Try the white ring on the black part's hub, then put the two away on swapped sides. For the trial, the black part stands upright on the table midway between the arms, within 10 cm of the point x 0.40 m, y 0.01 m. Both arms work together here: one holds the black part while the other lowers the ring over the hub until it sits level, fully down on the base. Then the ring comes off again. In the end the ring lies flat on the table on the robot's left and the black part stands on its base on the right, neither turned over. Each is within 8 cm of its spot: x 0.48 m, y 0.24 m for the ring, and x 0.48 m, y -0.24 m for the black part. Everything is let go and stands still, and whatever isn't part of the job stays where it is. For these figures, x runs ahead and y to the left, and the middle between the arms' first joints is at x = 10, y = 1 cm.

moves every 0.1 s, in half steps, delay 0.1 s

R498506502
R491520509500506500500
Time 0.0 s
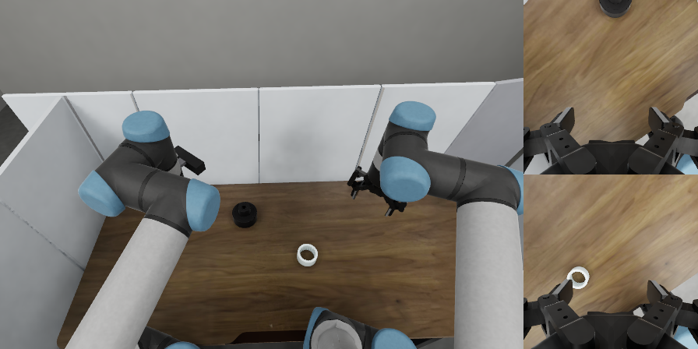C550 R568654356500600499580499440085 L441654349499600501579501439085

R479544517500512500500
R464576527500520500500
R447606533500530500500
R431636535500536500500
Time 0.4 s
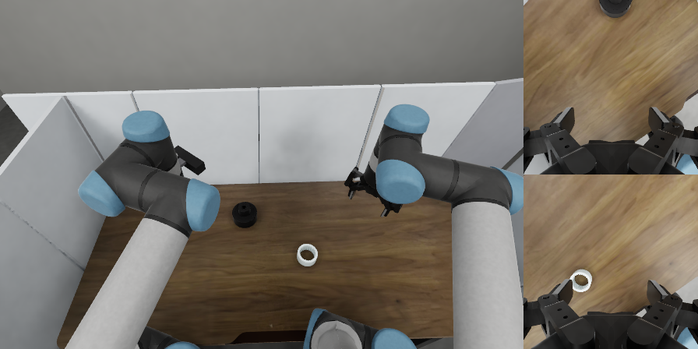C550 R566658358501600500577499436085 L441654349499600501579501439085

R415658531500542500500
R400676520500546500500
R390686505500550502500
R385690488500552502500
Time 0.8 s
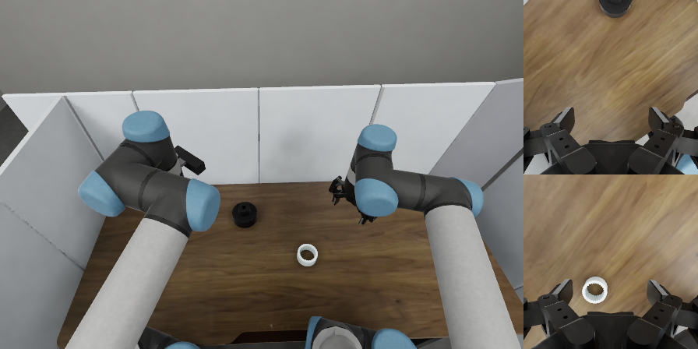C550 R555678363501600500564500423085 L441654349499600501579501439085

R385688472500552502500
R389678458498548502500
R398664447498544500500
R411644443498540500500
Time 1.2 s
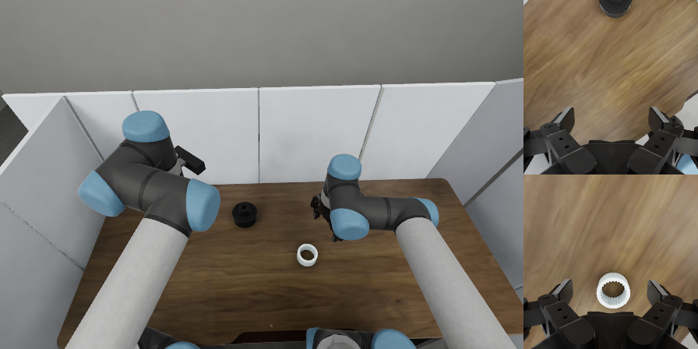C550 R543697361500600501548500412085 L441654349499600501579501439085

R427618445498532500500
R448588454498524500500
R466558467498516500500
R481536477498510500500
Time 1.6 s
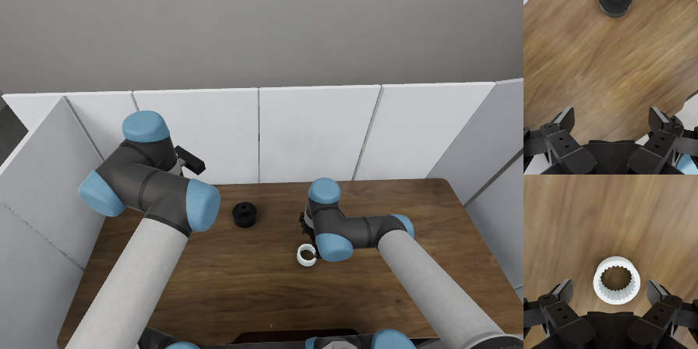C550 R533712355500600500534500406085 L441654349499600501579501439085

R490520484
R495512489
R499508492
R499506494
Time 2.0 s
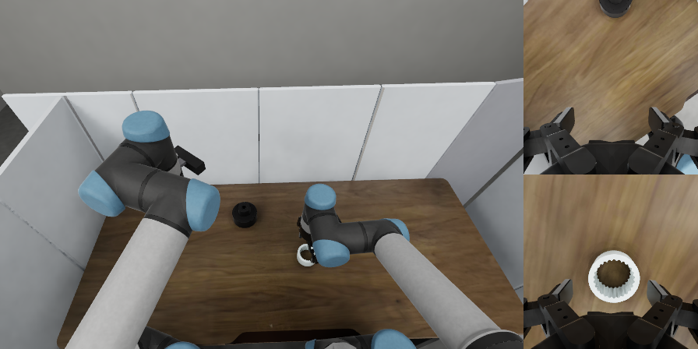C550 R532714354500600500532500405085 L441654349499600501579501439085

R501506496
R501504496
hold
hold
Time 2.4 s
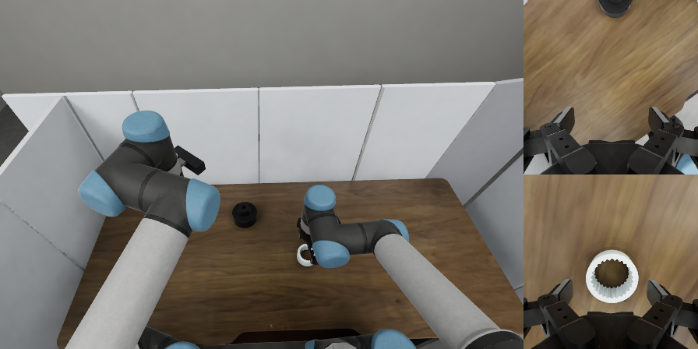C550 R532715353500600500532500405085 L441654349499600501579501439085

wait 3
L504504503
L510512514499506496500
L522526527495512489500
L538544546494520483500
L552564564491528475500
L563582582493536467500
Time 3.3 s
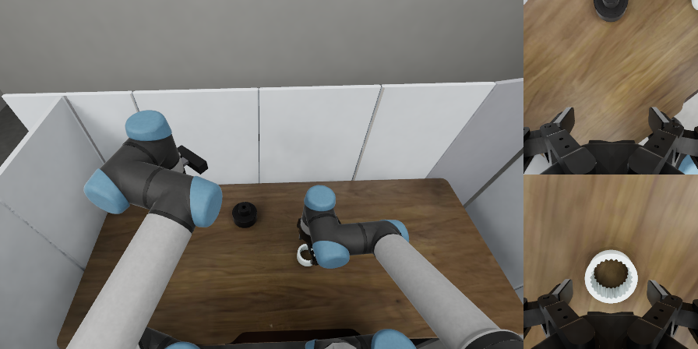C550 R532715353500600499532499405085 L444657353504600499576496435085

L569600596494544459500
L574614607496550453500
L573628615501554448500
L568638619508556443500
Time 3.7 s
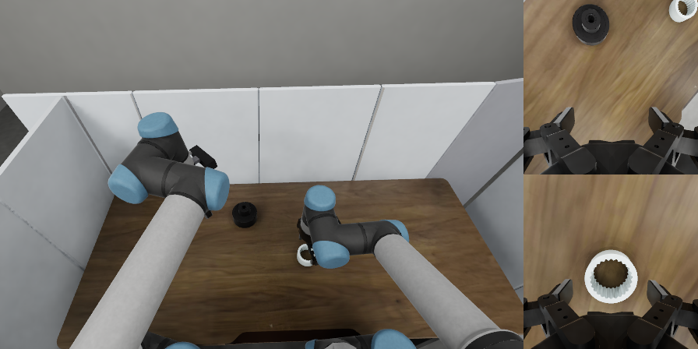C550 R532715353500600499532499405085 L452667363518598495563484424085

L562644618513556439500
L555648615519556436500
L544646607525554435500
L533644597531550436500
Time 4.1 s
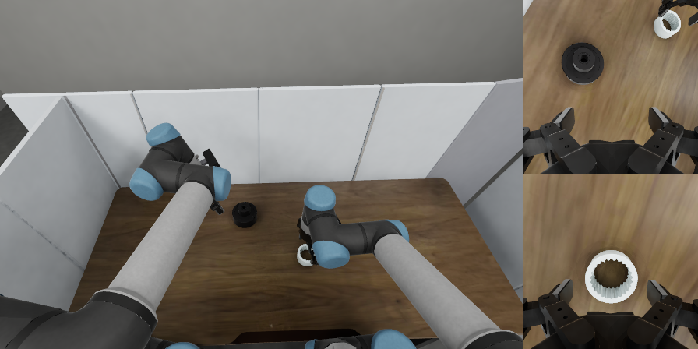C550 R532715353500600500532499405085 L460684377540591492538475411085

L522636586537546438500
L514628575538540443500
L506616561540536447500
L501602551539530453500
